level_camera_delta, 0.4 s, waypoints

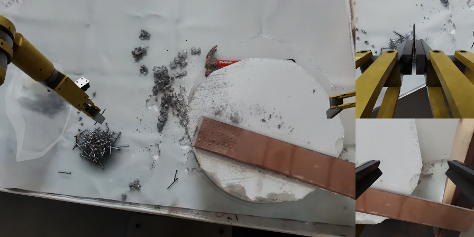R 416 731 284, -1 100 0, 100 1 -7, 91. L -271 730 298, 15 99 -3, 83 -14 -55, 4. Camera 896, -5 93 37, 100 6 0

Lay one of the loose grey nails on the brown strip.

R500500500 L712515478499482485496
